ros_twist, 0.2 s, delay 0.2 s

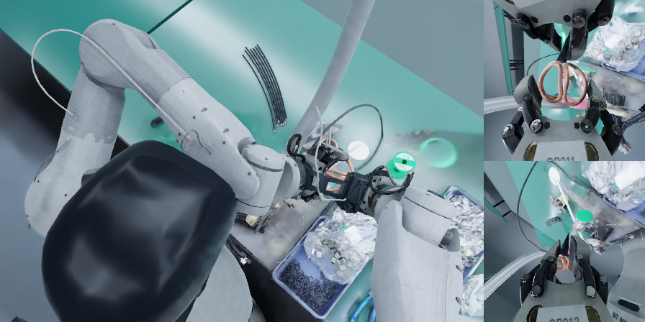R 430 -132 272, 40 44 -80, -82 -22 -53, 15. L 402 -73 285, 70 -29 -65, -71 -26 -65, 90. Camera 17 -169 1094, 31 28 -91, 67 -74 0

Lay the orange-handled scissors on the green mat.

right_twist: {linear: {x: 0.000, y: 0.001, z: -0.003}, angular: {x: 0.00, y: 0.00, z: 0.00}}
right_gripper: {position: 0.037}
left_twist: {linear: {x: 0.000, y: 0.000, z: 0.000}, angular: {x: 0.00, y: 0.00, z: 0.00}}
left_gripper: {position: 0.085}
